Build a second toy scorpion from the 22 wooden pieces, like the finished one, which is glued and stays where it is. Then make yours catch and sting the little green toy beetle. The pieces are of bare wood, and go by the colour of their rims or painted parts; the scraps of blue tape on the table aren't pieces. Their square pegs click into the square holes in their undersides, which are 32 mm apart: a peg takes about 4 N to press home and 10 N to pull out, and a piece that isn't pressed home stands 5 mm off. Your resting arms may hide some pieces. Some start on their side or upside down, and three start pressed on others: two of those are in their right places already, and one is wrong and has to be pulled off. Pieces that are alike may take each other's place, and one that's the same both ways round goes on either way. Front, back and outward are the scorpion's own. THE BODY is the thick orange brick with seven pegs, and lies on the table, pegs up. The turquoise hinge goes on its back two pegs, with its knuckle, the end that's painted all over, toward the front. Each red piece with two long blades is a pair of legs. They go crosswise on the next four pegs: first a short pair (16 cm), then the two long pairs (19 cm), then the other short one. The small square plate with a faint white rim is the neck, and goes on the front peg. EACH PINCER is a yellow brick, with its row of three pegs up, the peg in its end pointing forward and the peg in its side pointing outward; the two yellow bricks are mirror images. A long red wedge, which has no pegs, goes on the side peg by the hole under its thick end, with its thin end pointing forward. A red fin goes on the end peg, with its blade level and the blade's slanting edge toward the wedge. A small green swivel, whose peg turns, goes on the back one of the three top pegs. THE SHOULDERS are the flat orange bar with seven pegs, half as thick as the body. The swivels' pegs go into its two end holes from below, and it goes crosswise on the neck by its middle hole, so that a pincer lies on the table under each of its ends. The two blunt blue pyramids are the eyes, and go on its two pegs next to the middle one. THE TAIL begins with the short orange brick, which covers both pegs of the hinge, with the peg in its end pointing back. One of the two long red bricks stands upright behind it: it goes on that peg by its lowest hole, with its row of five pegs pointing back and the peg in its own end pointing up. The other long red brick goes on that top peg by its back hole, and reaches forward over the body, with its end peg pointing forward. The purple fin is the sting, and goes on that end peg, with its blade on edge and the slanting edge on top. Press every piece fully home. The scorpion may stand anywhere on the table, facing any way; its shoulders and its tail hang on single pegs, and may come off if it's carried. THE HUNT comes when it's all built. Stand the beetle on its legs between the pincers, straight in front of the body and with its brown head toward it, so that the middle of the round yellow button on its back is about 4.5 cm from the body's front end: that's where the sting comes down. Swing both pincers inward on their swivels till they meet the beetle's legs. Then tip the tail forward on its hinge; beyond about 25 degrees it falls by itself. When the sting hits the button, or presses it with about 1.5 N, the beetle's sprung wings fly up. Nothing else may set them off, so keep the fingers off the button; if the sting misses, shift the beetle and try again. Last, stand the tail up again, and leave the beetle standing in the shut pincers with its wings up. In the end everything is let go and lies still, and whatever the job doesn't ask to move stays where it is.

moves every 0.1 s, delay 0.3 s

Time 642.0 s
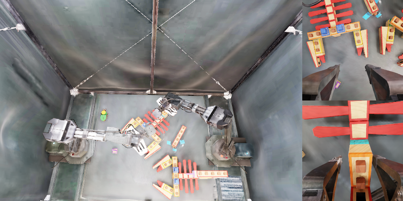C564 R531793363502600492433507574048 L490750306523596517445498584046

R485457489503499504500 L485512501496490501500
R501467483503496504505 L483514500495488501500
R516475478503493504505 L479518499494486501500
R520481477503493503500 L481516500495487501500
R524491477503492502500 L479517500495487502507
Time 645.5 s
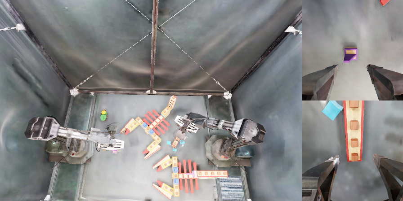C564 R560796337499600500416499554058 L445794302502600498400502502053

R501503498 L495506500
R501503498 L495506501
R501503498 L496505501
R501502498 L496505500
R501502498 L496505501
R501502498 L496505500
R501502498 L496505500
R501502498 L496505500
R501503498 L496505500
R501502498 L496505501
R501502498 L496505501
R501502498 L496505500
R500502498 L496505500
R501502498 L496505501
R501502498 L496505501
R501502498 L495505500
R501502498 L496505500
R501503498 L496505500
R501502498 L496505500
R501502498 L496505501
R502502498 L496505501
R501506498 L495510501500499503500
R501509498499499499500 L494514501500499503500
R502516497 L493522501500499504500
R503520497 L493527500500499504500
R502520497 L494528501500499503500
R501519497 L495527501500499503500
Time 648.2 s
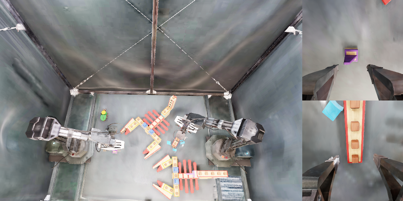C564 R560798337499600500416499554058 L445796302501600498400501502053

R501517497 L494524501
R502515497500498499500 L494521501500499503500
R502512497 L494517501
R502509497 L495514501
R501506497500499499460 L494510500500499503460
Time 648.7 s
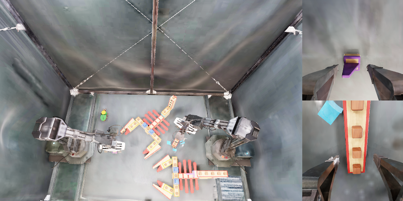C564 R560805337499600500416499554058 L445805302500600498400500501053

R502504497499499499460 L494507501500499503460
R502503497499499499460 L494505501500499502460
R502503498499500499470 L494505501500499502470
R501502497499500499470 L494505501500499503470
R501502498500499499470 L495505501500499502470
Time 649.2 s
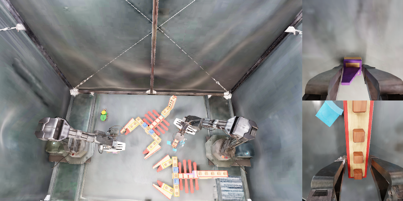C564 R560807336499600500415499553031 L445808302500600498400500501030

R501498498 L494500501
R502493498 L494496501
R501482498 L494487501
R499474500 L496480501
R493463503501501502490 L505470501500500500490
R489457505502502503490 L512464501500500498490
R480453507504506507490 L520458503499499496490
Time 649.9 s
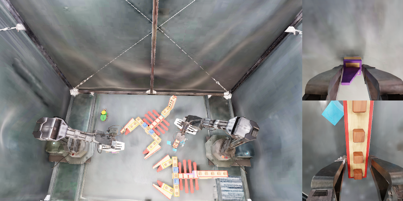C564 R561804336501600499415502553031 L444805302499600498400499501030

R474451508507510510490 L526454504499499494490
R472461507507511511490 L527456504499500493490
R472471505507510511490 L525460505500500494490
R474479505506509511490 L522464505500500494490
R472482504505509512490 L520464505499500494490
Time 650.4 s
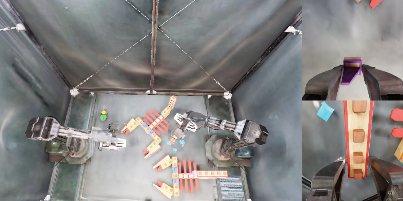C564 R555787338494600504420493560031 L451788303505600498400505501030

R470483504505510514490 L519463506499500494490
R473485504504509513490 L517467505500499495490
R470486502504509514490 L515467506500499495490
R467487502504510516490 L515464506500500494490
R471489500503507513490 L511471505500500495490
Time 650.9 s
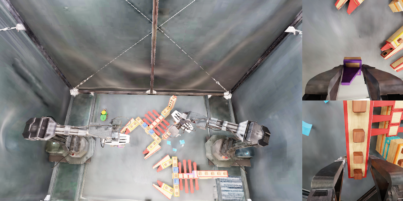C564 R546781340481597513433478571031 L459772305515599497401515500030

R470490499502508515490 L510471505500500495490
R466489498501510517490 L510466505500500495490
R462490494499510520490 L510464506500500495490
R462492491498509520490 L508464506500500495490
R462492489497509521490 L506467505500500495490
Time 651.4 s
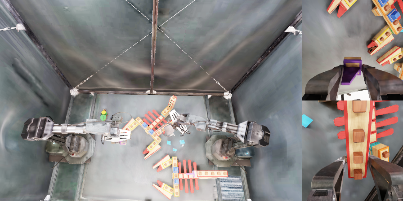C564 R535777340465591520451464579031 L464759307523597498403523500030

R464493487495508521490 L505470504500501495490
R465493484494506520490 L504474504500501496490
R467493483493506520490 L503477504500500496490
R467491480491505520490 L503480504500500497490
R469491477490504520490 L502482504501500497490
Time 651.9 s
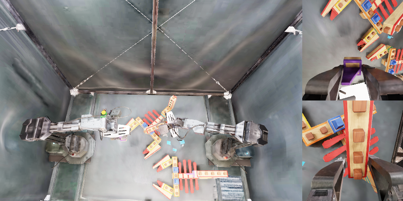C564 R519773337443578524476456587031 L466745309530595498405530500030

R471491475489503520490 L502489502
R473492474488502519490 L502494502
R476493473487502518490 L503498501
R479494473486501516490 L503499501
R481494474487499515490 L503499501
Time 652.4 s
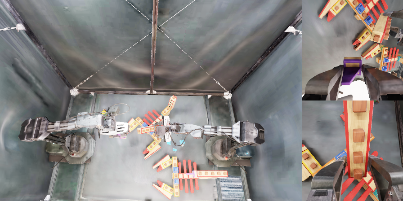C564 R507770329424562519495465593031 L466738310534594498406534500030

R484496475489497513490 L503499500
R486498475490497512490 L503499500
R488500475489497511490 L503499501
R490504477489498510490 L507499501
R492505479490498509490 L511499501
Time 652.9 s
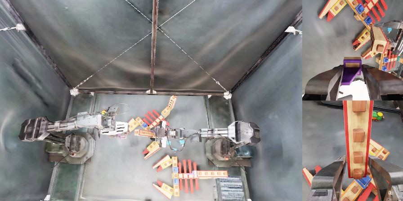C564 R499768319412547511503484599031 L466737310534594498406534500030

R495510482492498507490 L518500501
R497515486493499506490 L523499502
R498517490495499504490 L528500501
R499518494497499503490 L530501501
R500512495 L521502502
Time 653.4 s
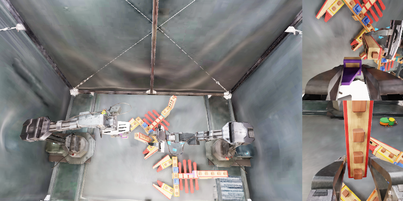C564 R495772312407537503502498600031 L470737310534594498406534500030

R500508497 L518506501
R499507498 L517509501
R500506498 L514509500
R500503497 L510509500
R500502498 L508509501
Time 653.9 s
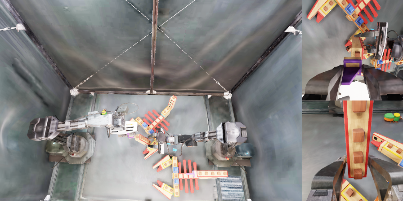C564 R495778310406535501502501600031 L478738311534594499406534500030

R500502497 L507511500
R500501498 L505511500
R499499497 L503512500
R500498497 L503513499
R500499497 L503513500
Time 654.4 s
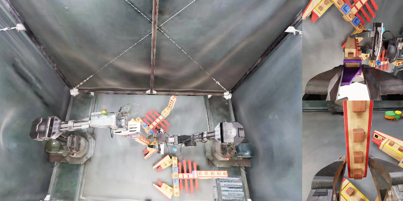C564 R495781310406535501502501600031 L482740311535594499406535500030

R500499498 L504511499
R500497498 L504510500
R499498497 L502509500
R500497497 L502508500
R500497498 L501507499
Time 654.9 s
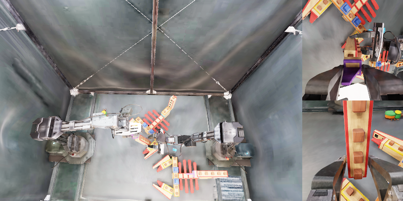C564 R495781311406535501502501600031 L483743311535594499406535500030

R500498497 L501506500
R499497498 L501506500
R500498497 L501504499
R500497498 L501505500
R500497498 L501505500
R500497498 L501505500
R499497497 L501505499
R499498498 L501505499
R499498497 L501504500
R500498498 L501504500
R500498498 L501504500
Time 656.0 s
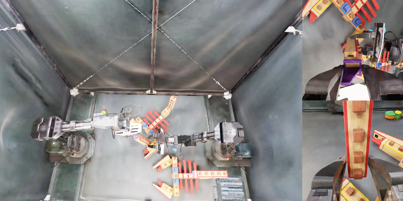C564 R495781310406534501502502600031 L483744311535594499406535500030

R500498498 L500503499
R500498498 L500503499
R500498497 L501503500
R500498498 L501503500
R499498498 L501504499
R500498498 L500503499
R500498498 L500502500
R500498498
R499498498
R499498498
R499498498
R499498498 L501503500
L501504500500501502490
R500499498 L501504499
R500499498 L501505499
L501503499499500501490
L501504499
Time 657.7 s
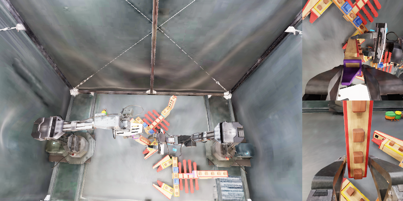C564 R495781310406534501502501600031 L483745311533594499406533500030

L500503499
L500504500500500502490
L501503500
L501502500
L501502501
